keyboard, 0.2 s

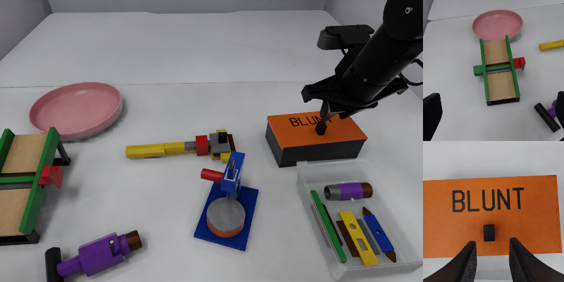R 220 306 415, -6 92 40, 99 0 14, 27. L -322 161 97, -2 50 87, 100 9 -3, 100. Camera 427, 0 67 74, 100 0 0

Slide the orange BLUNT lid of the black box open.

R> a1 f5 w2 x1
